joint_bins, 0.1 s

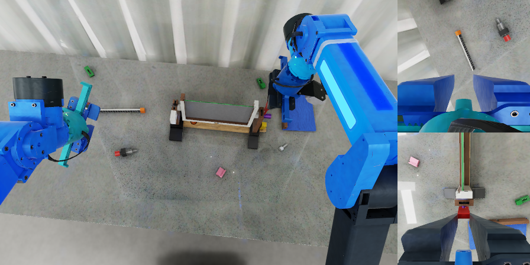R joints 7 136 123 -76 -10 99, 461 -172 178, -1 15 -99, 100 -7 -2, 17. L joints 1 84 58 -31 0 -69, 370 245 233, 54 0 -84, -79 35 -50, 26. Camera 138 -2 750, 38 2 -92, 4 -100 0

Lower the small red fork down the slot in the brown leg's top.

128 128 128 128 128 128 9 128 128 128 128 128 128 76
